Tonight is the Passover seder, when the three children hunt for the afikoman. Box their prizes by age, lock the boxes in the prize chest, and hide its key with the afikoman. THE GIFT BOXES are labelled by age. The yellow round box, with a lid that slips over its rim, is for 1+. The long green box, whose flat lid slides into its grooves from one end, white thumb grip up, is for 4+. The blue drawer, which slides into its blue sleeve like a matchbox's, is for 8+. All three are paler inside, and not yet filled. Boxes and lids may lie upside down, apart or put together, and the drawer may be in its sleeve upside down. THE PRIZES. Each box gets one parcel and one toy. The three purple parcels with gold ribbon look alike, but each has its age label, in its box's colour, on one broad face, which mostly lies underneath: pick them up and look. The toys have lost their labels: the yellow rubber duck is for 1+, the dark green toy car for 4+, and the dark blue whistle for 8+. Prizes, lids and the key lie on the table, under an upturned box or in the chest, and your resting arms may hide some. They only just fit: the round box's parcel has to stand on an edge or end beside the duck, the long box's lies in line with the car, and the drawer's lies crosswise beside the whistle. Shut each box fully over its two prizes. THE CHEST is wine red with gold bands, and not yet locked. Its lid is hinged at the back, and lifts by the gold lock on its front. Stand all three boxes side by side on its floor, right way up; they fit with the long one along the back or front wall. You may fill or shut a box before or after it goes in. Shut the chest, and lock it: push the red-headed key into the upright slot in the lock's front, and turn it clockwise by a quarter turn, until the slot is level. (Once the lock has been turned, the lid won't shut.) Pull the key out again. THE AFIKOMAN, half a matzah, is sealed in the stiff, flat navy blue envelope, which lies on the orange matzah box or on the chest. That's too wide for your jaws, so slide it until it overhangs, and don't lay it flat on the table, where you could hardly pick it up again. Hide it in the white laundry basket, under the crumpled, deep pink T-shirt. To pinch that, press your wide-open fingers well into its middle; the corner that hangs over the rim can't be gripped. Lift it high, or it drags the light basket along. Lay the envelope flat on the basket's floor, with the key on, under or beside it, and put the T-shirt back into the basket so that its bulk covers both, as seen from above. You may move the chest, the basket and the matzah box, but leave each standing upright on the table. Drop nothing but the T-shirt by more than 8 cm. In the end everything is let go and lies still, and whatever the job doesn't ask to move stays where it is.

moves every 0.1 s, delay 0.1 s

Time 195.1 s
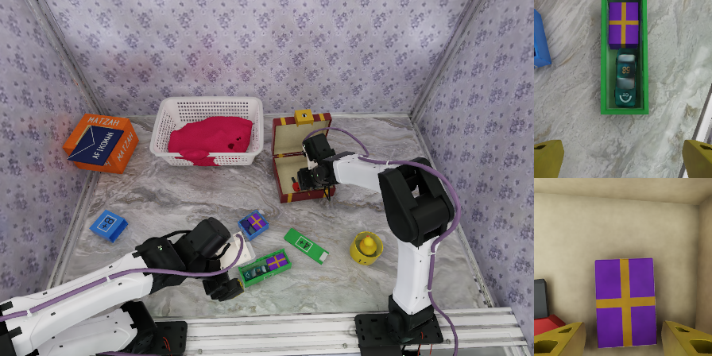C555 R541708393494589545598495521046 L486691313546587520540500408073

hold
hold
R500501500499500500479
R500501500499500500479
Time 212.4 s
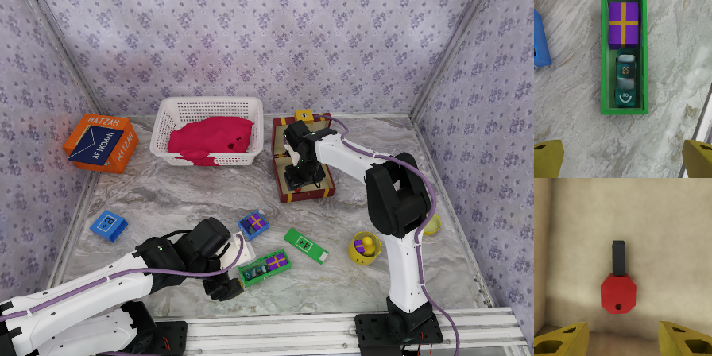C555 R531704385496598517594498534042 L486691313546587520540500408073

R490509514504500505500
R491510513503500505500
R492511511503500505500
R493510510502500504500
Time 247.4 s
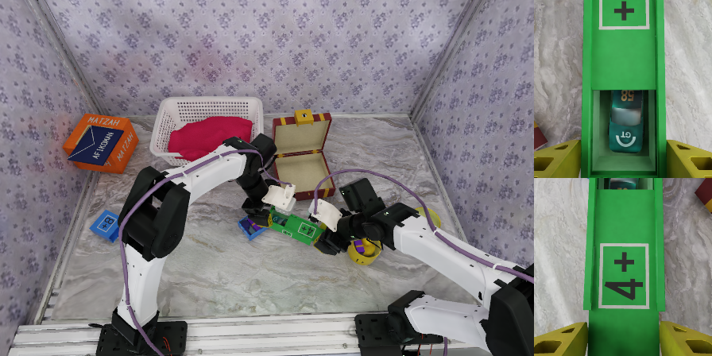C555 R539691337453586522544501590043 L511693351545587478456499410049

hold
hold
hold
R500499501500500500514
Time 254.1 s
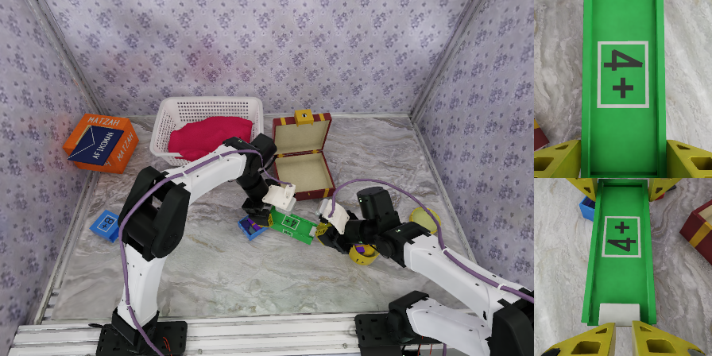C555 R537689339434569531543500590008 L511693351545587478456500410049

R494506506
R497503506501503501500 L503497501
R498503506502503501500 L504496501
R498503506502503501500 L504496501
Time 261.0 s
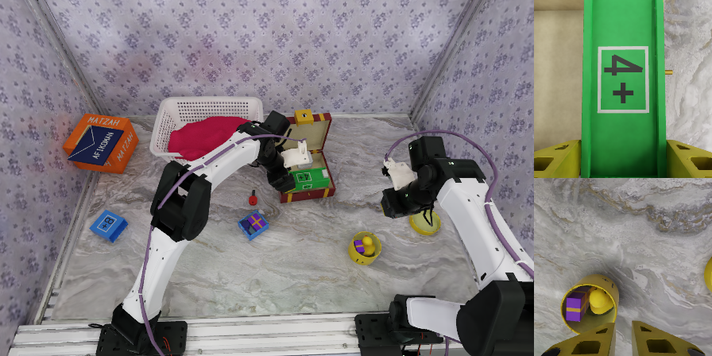C555 R582674347493597524597501524008 L523694383549587508517499402049

L500497499
L500497499
L500497499
L500497499
L500497499
L500498499
L501501500
L501506502502500500490
L501510502
L501514502
L500511500
L500509497501500500490
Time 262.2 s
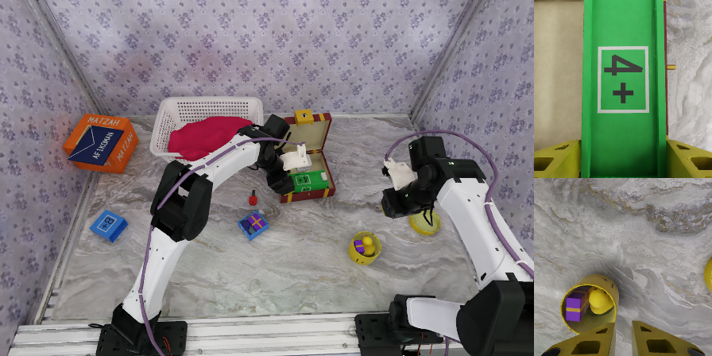C555 R582674347493597524597501524008 L523698383548587508518499402049

L500505498
L502497500
L502495500
L502495500
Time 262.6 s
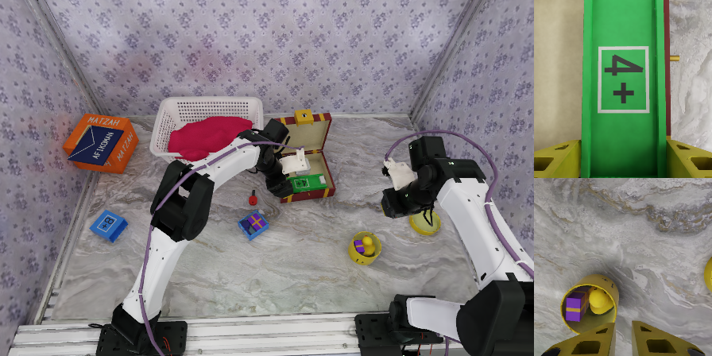C555 R582674347493597524597501524008 L522701382548588507518499402049

L502495500
L502496500
L502496501
L501496501
L501496501
L500496501
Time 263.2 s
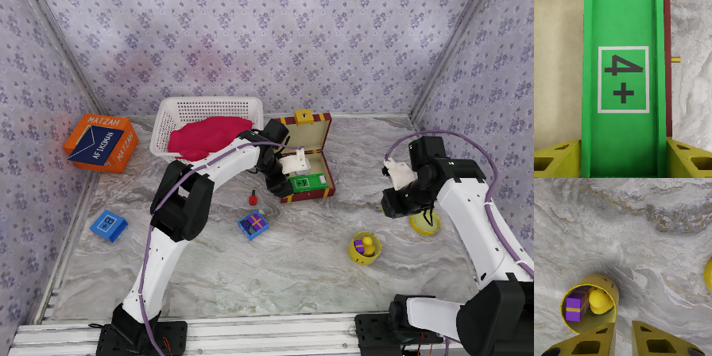C555 R582674347493597524597501524008 L522701382548587508518499402049

L500496501
L500496501
L500496500
L500496501
L500497501
L500496500
L500496500
L500497500
L500497500
hold
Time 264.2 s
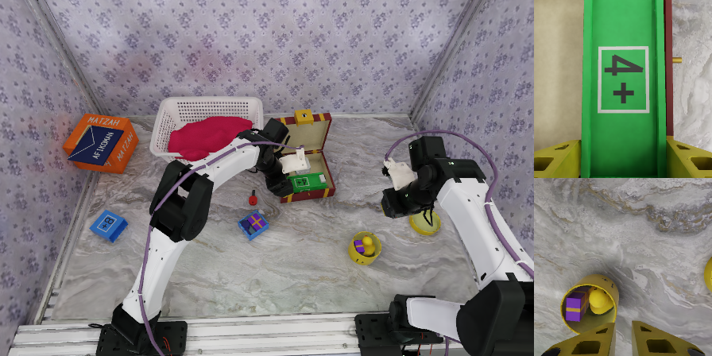C555 R582674347493597524597501524008 L522700383548587509518500402049

hold
hold
L501500499500501500522
L501500499500500500522
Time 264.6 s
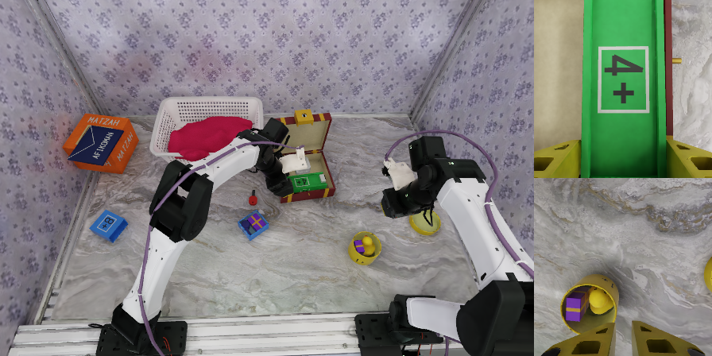C555 R582674347493597524597501524008 L522700383548587509518500402051

L500500499500500500515
L500504499
L499508498
L499509498
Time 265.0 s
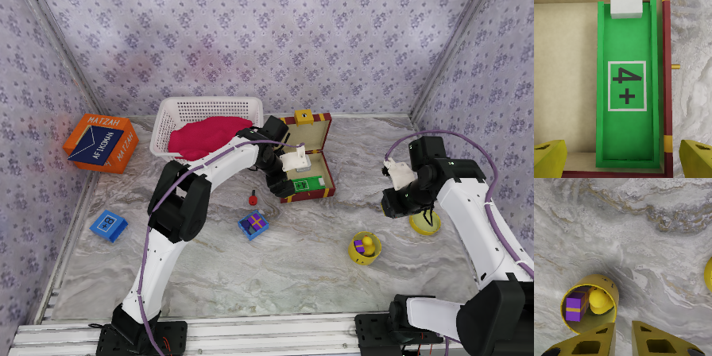C555 R582674347493597524597501524008 L523698383549586511518502402069

L493501495497501502500
L486493492496501502500
L479479490496501502500
L473465488496502502500
L473460492498501501500
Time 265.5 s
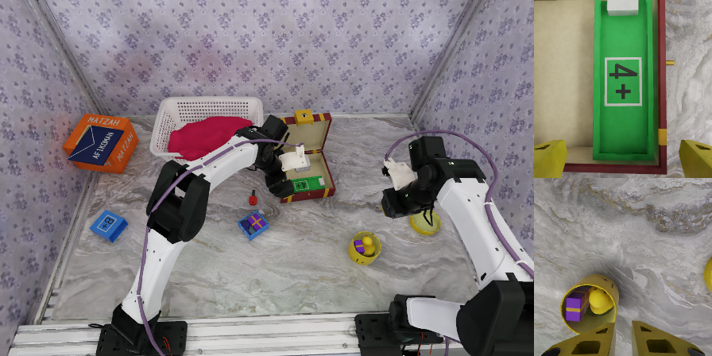C555 R582674347493597524597501524008 L521695382548587510518501402069

L476462495499501500500
L485477495
L491489494498503500500
L495496494498504501500
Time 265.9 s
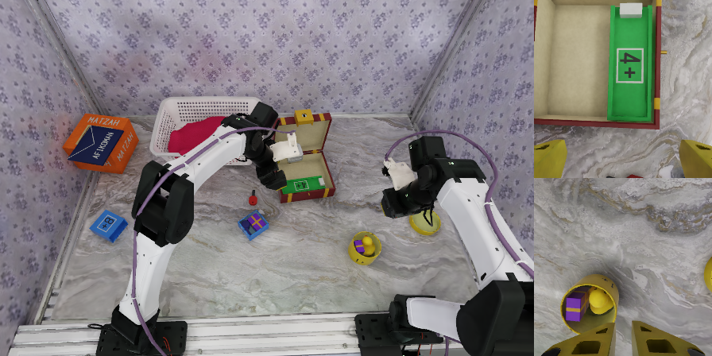C555 R582674347493597524597501524008 L515685382549587512521502402069

L496497495498504500500
L496496496498503500500
L496496496498503500500
L497496497
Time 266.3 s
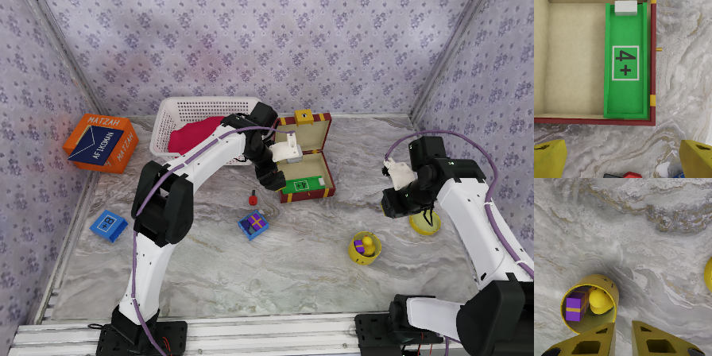C555 R582674347493597524597501524008 L515685381548587510519501402069

L498498499
hold
hold
L500502500
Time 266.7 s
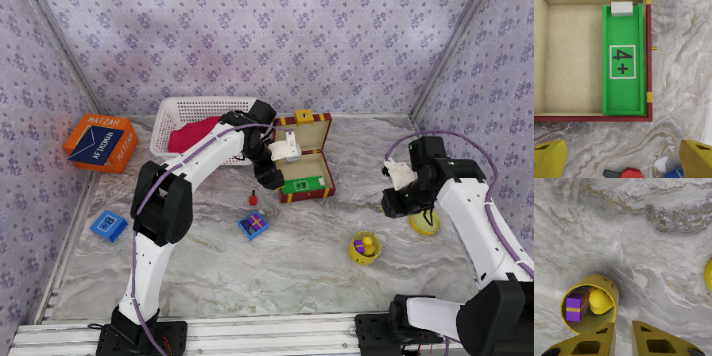C555 R582674347493597524597501524008 L514684381549587509517500402069

L500502500
L500502501
L500502501
L500502501
hold
L500502501
hold
L485504501500485504518
L470506502500471508518
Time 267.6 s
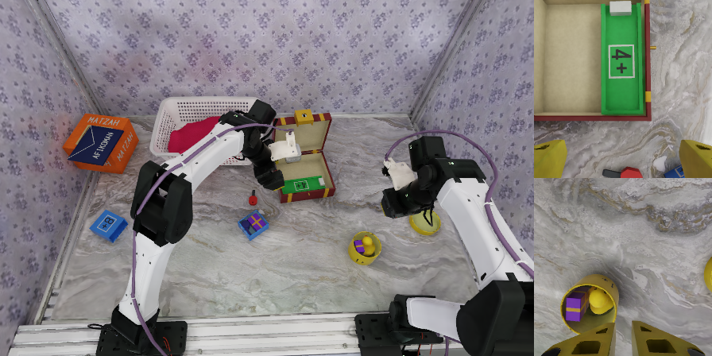C555 R582674347493597524597501524008 L514684381549587508517500401069

L443508495500452513510
L426502494503438515500
L415499491507430515500
L412499492512427515500
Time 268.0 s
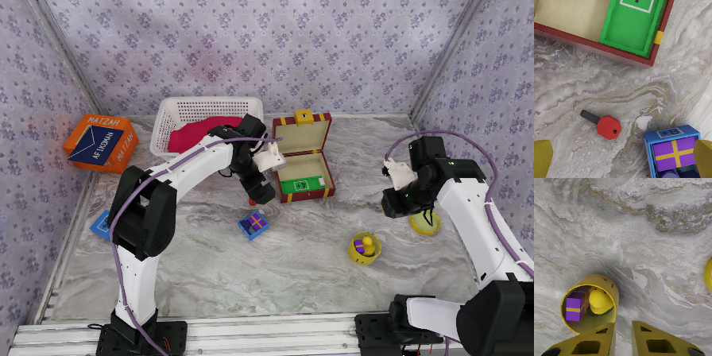C555 R582674347493597524597501524008 L498688373531594517553498415087

R485503504500486500540 L410503491516426513500
R470507509500473501540 L408506489519426513500
R447513514499454502540 L407505488524427511500
R428517518499441505534 L407502489529428511500
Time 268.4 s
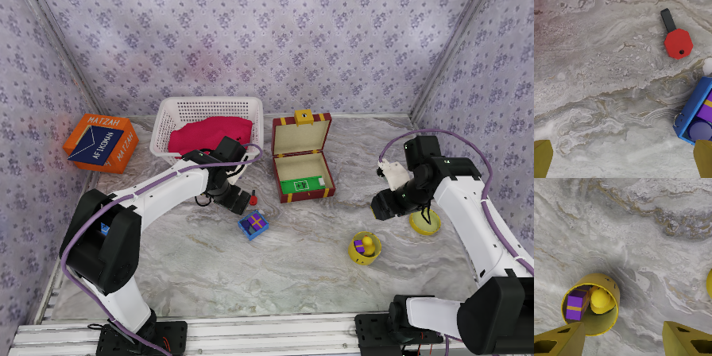C555 R580674348492597523595500531047 L476690365503595531590511457087

R417518521501433508524 L407499488534430510500
R413518523503431511508 L407498487538432510500
R412517521504431514500 L407496486543435510500
R412517519504430516500 L407495485547438510500
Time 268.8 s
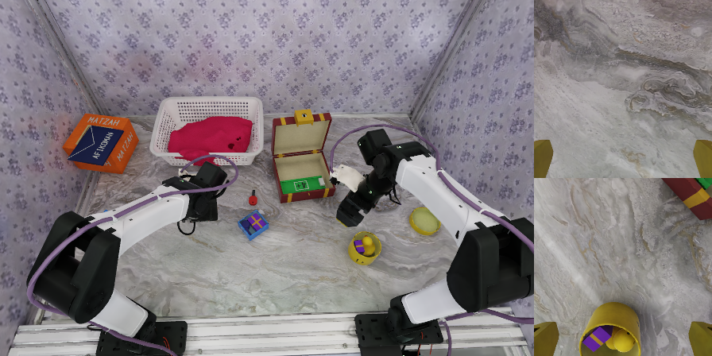C555 R556682352479598505553507585080 L447695355465585540592524531087

R412518516504431518500 L410494483549444512500
R413518512503431520500 L414494482549449513500
R415518509502435521500 L431494482539462513500
R419518505500439520500 L445495483529472513500
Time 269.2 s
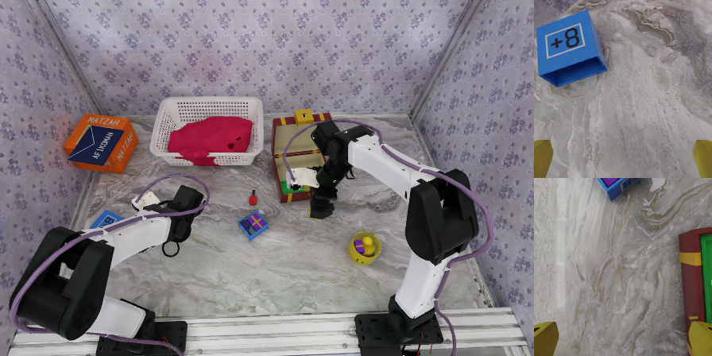C555 R530688361468594490488506599080 L422699346436566538560513579087

R436516500498453516500 L467490491521483511500
R451514496496466512500 L480488497516490509500
R474508488494480508500 L488487499512494508500
R487504484492489505500 L488489497509495508500
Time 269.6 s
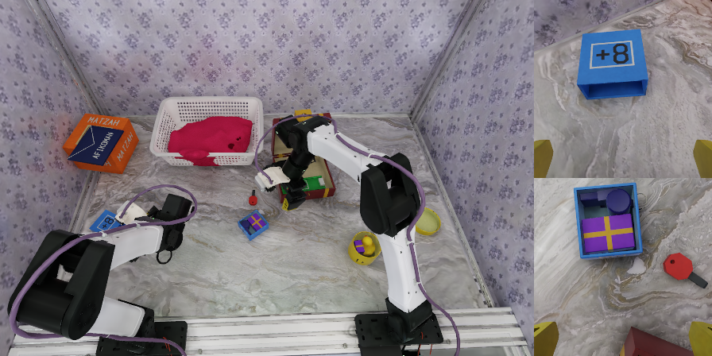C555 R512693367463591480447498585080 L414700344428559536547504588087

R494503480491493503500 L488490494507495508500
R494503481492496503500 L488491493506495508500
R494505483492497502500 L489491494505495508500
R494506483492497502500 L492492497504496507500
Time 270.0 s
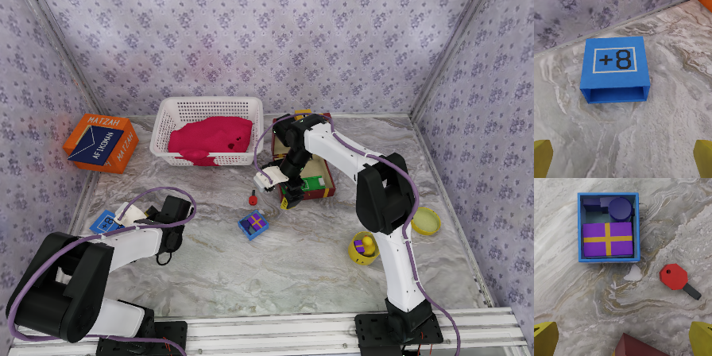C555 R510693367463590477441496581080 L413699344426556538546501589087

R495507484492498501500 L494493498502497505500
R497506488494498501500 L496496498501499504500
R499504492496499500500 L498499499
R501502496
